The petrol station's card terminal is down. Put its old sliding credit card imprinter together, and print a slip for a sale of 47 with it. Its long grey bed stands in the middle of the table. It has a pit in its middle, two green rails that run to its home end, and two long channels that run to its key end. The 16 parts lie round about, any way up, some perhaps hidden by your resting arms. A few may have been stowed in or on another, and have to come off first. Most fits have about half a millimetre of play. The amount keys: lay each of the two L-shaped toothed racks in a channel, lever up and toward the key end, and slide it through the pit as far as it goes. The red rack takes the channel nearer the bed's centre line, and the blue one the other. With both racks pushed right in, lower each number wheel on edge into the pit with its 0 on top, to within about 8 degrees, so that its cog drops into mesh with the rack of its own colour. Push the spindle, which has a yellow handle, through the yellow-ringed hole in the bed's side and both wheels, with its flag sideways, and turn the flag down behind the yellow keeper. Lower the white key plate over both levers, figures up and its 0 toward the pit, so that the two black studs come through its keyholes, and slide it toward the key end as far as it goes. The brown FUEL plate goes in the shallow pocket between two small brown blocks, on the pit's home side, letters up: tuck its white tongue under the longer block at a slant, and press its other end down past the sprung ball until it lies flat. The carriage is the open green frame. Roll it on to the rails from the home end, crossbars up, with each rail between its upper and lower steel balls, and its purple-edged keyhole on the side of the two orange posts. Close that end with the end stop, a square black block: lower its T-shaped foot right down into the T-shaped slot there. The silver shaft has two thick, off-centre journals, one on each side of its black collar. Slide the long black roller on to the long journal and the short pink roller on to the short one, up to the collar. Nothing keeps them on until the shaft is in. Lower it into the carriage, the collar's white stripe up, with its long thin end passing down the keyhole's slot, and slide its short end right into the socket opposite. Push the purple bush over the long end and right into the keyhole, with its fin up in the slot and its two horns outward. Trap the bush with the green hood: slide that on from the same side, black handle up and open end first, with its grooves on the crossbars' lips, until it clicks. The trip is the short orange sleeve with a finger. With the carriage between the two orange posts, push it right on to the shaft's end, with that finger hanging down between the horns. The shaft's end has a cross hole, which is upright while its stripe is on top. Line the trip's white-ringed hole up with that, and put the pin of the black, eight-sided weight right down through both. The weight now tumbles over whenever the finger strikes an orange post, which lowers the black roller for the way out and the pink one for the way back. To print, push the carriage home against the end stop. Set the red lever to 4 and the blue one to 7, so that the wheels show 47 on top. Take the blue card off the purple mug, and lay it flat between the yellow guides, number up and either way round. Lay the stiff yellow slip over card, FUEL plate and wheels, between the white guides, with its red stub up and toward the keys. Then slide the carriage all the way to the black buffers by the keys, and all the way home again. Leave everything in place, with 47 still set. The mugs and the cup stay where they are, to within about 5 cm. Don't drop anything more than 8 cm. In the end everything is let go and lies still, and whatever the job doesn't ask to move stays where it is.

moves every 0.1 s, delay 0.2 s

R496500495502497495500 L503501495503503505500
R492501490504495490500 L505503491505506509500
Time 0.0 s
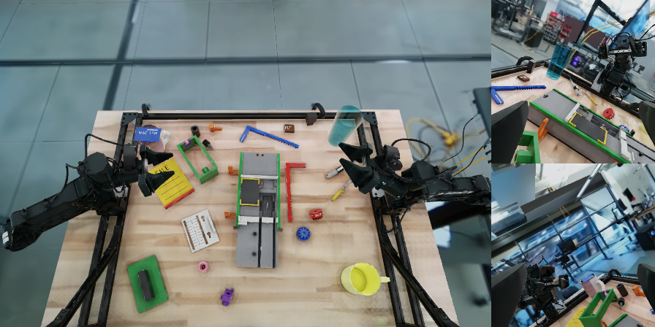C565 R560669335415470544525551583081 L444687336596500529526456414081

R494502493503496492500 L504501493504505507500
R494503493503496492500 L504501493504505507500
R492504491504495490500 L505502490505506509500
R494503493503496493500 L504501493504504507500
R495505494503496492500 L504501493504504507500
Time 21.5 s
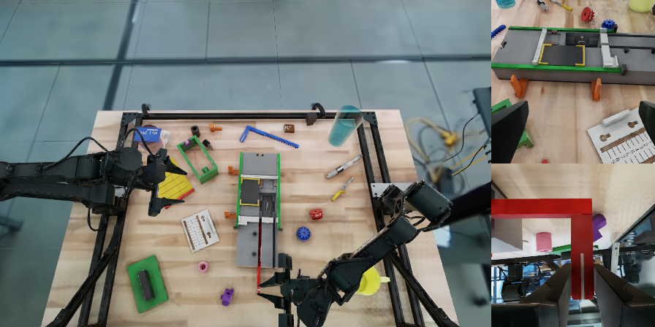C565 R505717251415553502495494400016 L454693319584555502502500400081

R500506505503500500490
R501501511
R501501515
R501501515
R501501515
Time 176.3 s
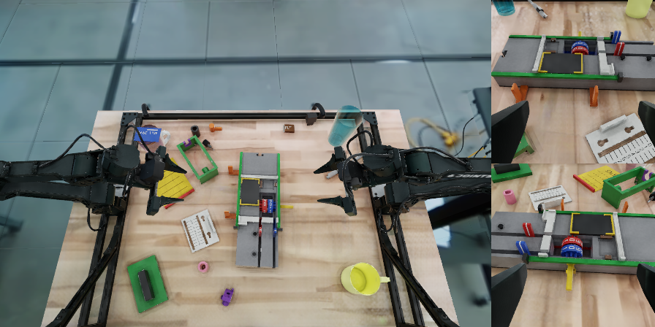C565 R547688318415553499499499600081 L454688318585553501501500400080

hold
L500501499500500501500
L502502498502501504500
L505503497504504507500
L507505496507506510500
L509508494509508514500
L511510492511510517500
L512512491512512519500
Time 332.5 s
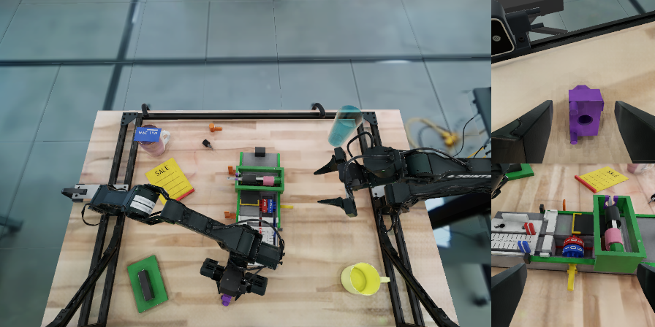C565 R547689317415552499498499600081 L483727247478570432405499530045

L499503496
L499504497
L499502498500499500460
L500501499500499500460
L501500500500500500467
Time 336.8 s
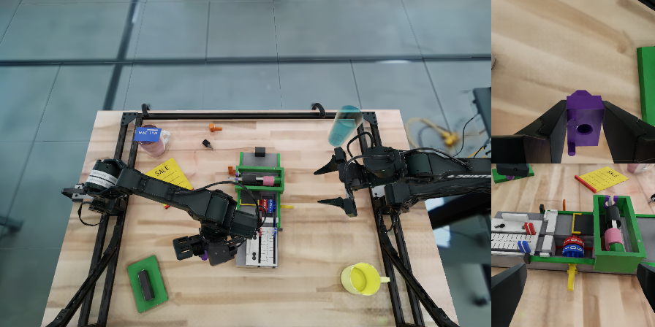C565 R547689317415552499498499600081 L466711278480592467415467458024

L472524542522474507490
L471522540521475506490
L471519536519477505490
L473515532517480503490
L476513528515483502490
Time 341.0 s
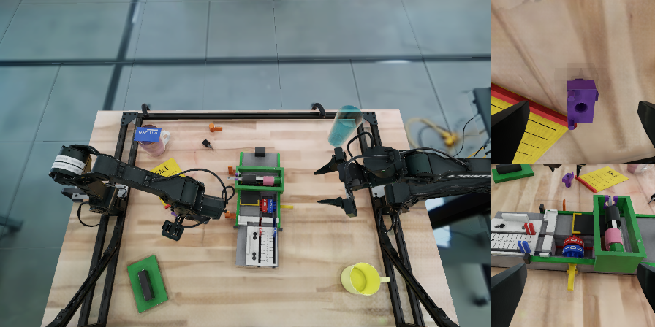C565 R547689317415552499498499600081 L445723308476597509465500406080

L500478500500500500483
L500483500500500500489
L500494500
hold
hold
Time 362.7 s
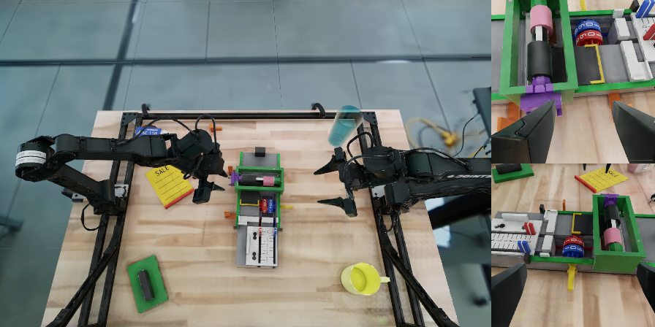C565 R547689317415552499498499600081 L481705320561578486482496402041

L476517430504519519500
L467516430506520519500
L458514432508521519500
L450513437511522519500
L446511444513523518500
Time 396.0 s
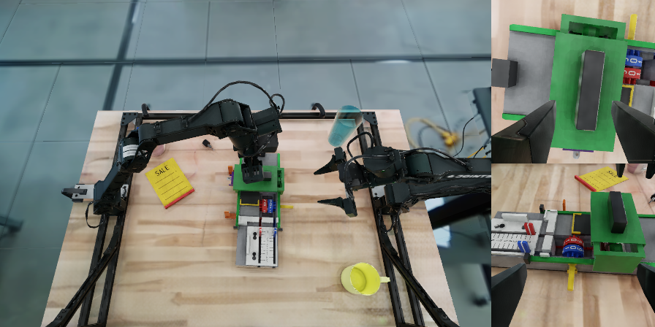C565 R547689317415552499498499600081 L505695340526597496516492402040

L486517538486469505500
L483519540485466505500
L480520542484464506500
L477520543484462507500
L475520542483461507500
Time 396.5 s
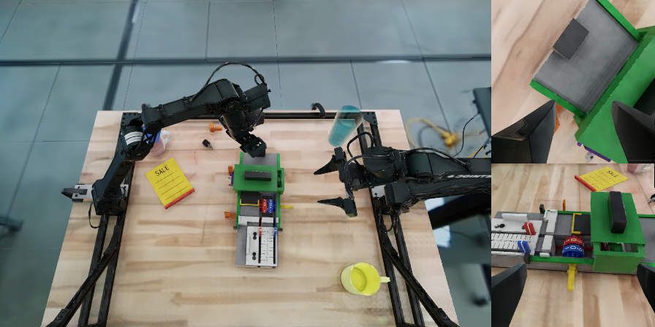C565 R547689317415552499498499600081 L497704360522597487567476430040

L472520541483460507500
L471519539483460507500
L470518537483461507500
L470518534483463506500
L469517531484465506500
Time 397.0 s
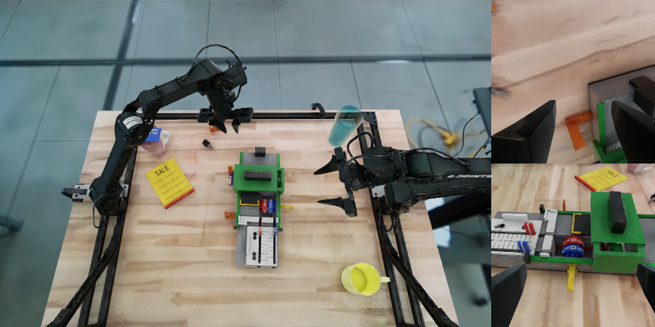C565 R547689317415552499498499600081 L482713380523594476597476497040

L470515528484466506500
L472513525485469505500
L475511520487473505500
L479509516489477504500
L483507513491482503500
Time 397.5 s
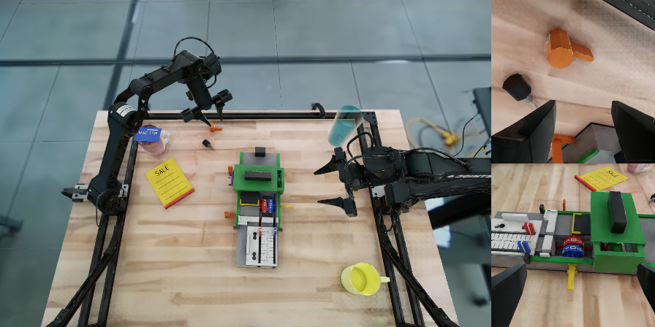C565 R547689317415552499498499600081 L467721393530589467583492554040

L487506510493487502500
L492503505496492502500
L497501501498497501500
hold
hold
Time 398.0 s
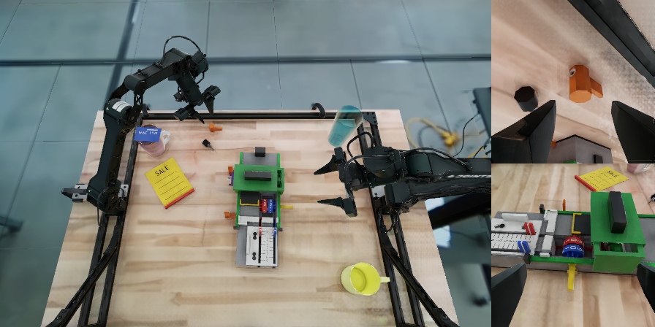C565 R547689317415552499498499600081 L462723398534587465571501571040

hold
hold
L502504499
L503507498
L502509497499500500500
L502508497
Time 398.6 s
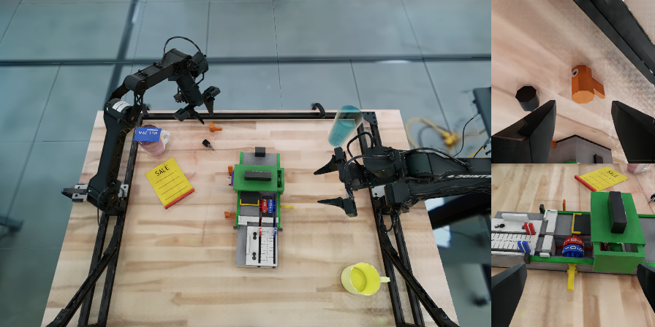C565 R547689317415552499498499600081 L462724397534587465571501570040

L502507497
L502505498
L502504498
L502504498
L502504498
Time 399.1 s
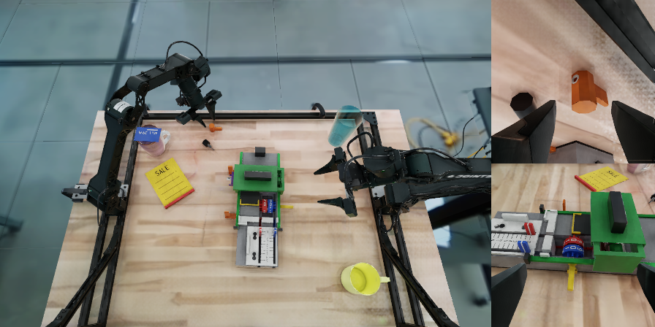C565 R547689317415552499498499600081 L463727396534587464571501570040

L502504498500499499500
L502505498
L502504498
L502504498
L502504497
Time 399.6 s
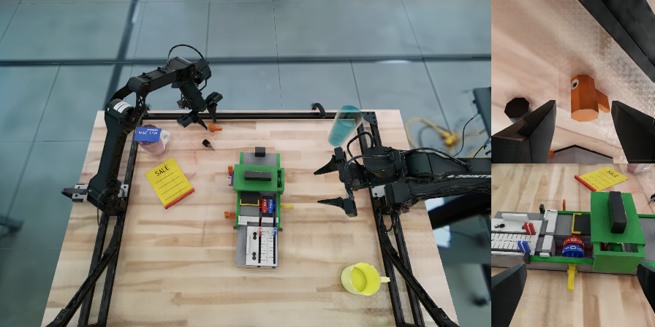C565 R547689317415552499498499600081 L464730395535587465571500571040

L502505497
L502504498
L502504498
L502504498
L501503499500500500460
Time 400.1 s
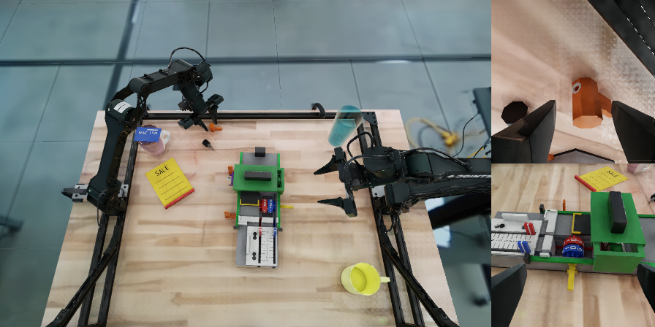C565 R547689317415552499498499600081 L464732394535587465571500571040

L500501500500500500460
L500500499500500500472
L500500500500500500481
L500500500500500500481
L500500500500500500481
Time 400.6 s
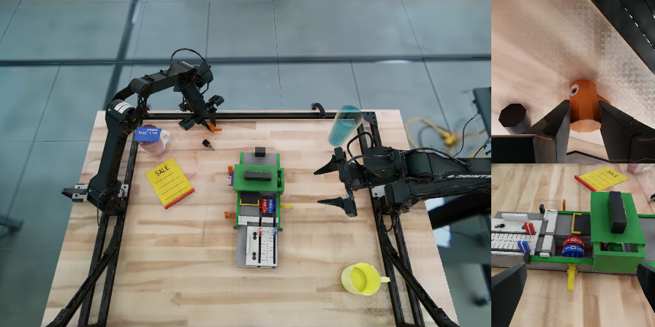C565 R547689317415552499498499600081 L465732394535587465571500571020

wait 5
L496487495
L492475491
L486461486
L482452482
L480448480
L481448481
L488467488
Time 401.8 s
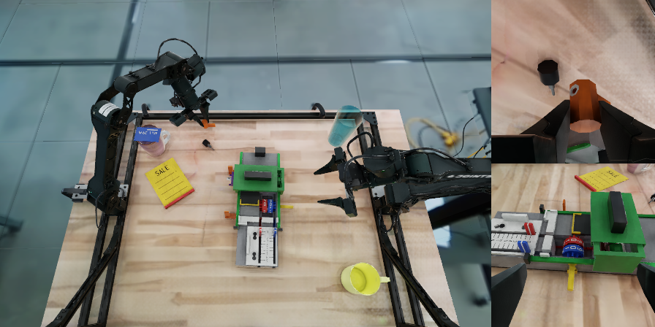C565 R547689317415552499498499600081 L459713387536587465570500571020

L495486495
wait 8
L501500499500501500490
L502501498503504499490
L504502496506508498490
L506504494510512497490
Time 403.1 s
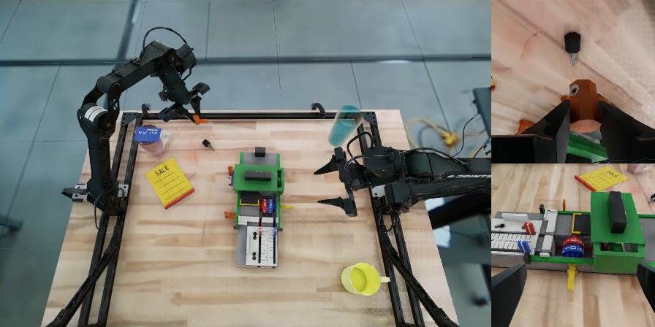C565 R547689317415552499498499600081 L456704384535587465572500570020

L509505491513516495490
L510505490516519494490
L511505488518522494490
L512505487521525494490
L513506485523528493490
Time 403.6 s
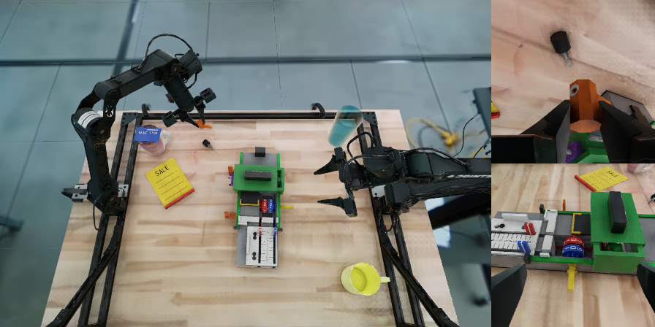C565 R547689317415552499498499600081 L460706379534591476588479543020

L514505483525530492490
L514504481526531493490
L514503480528532493490
L513503478529533493490
L512502478530533493490
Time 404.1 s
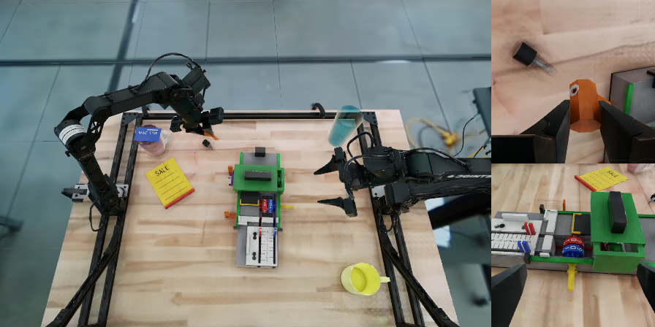C565 R547689317415552499498499600081 L468708370539592497590462480020

L511501476531533493490
L509499475531532493490
L507499474532531493490
L505498474532529493490
L502497474532527494490
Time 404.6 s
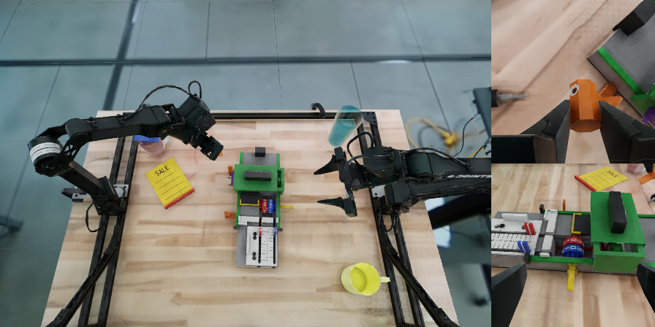C565 R547689317415552499498499600081 L473708358554582517556480419020

L500496475531524494490
L497496476530522494490
L495495477529520494490
L494495479528518494490
L492496480526516494490
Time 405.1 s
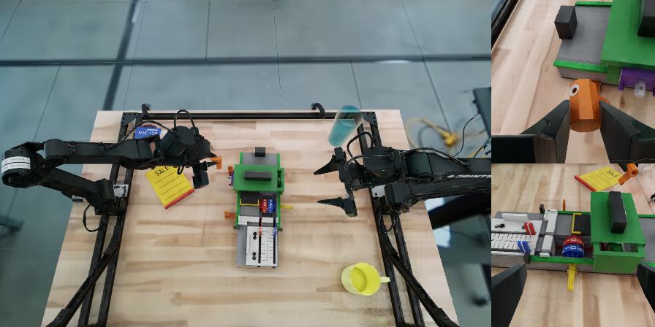C565 R547689317415552499498499600081 L473706345573563529516525405020

L491496482523513494490
L491496484521511495490
L491497487518509495490
L492497489515507496490
L493498492512505497490
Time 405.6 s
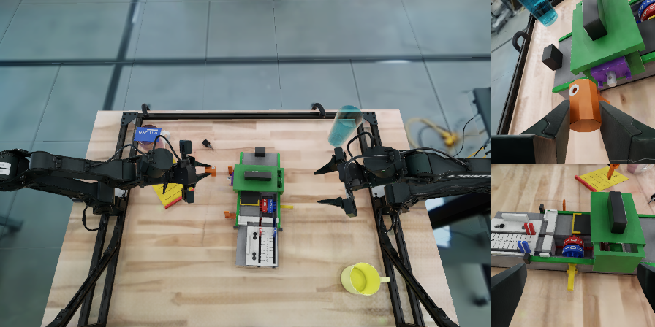C565 R547689317415552499498499600081 L469703336585543531499560420020

L494499494508503498490
L496499497505502499490
hold
hold
hold
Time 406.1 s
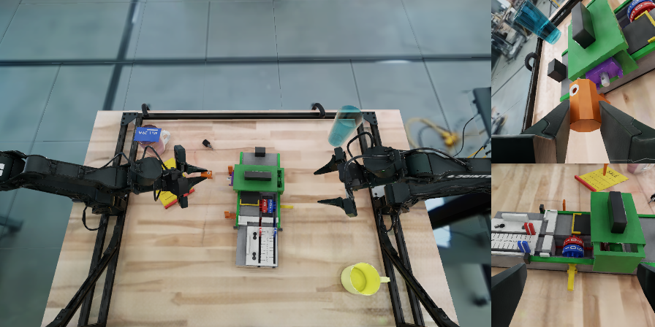C565 R547689317415552499498499600081 L467702334588536531496570429020

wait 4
L502502500
L507507501
L512513503
L515518503
L516522503
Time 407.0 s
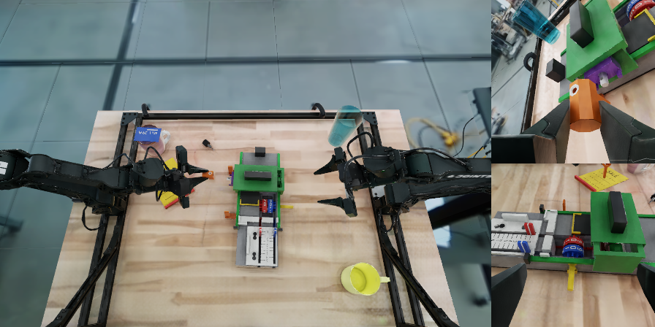C565 R547689317415552499498499600081 L469705334588536531497570429020

L514524503
L511524503
L507520502
L504513501
L501506501
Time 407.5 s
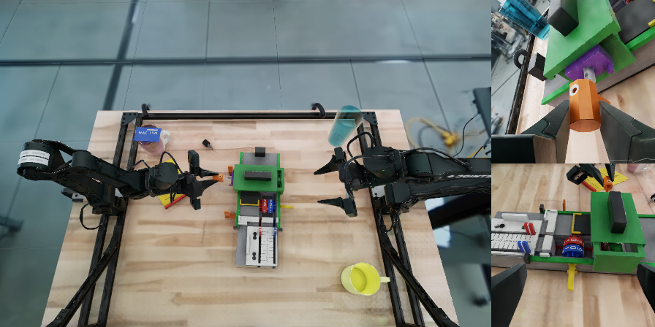C565 R547689317415552499498499600081 L475716336588536531497570429020

hold
hold
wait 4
L502501500499500500490
L504503499
L504501500498500500490
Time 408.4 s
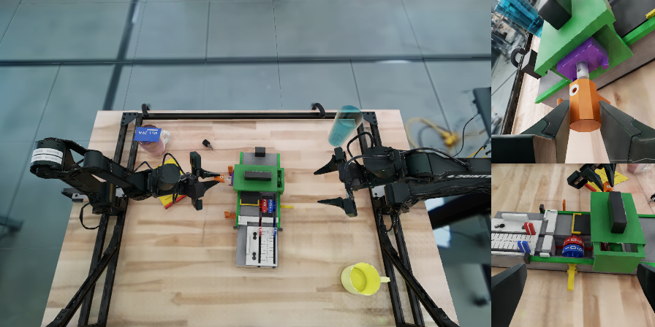C565 R547689317415552499498499600081 L476718336588537531496570429020

L504500500
L504500500
L505499500
L506499500
L506499500
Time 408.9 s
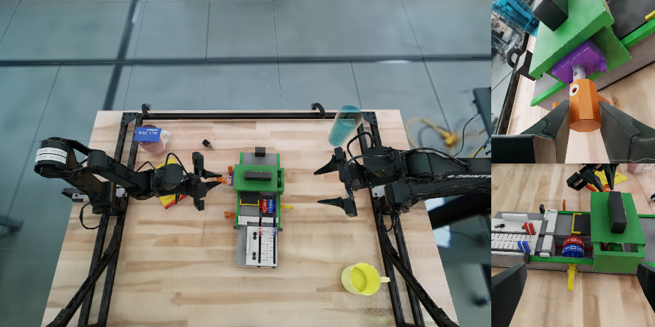C565 R547689317415552499498499600081 L478718336588537530496569428020

L500500500
L500500500
hold
hold
hold
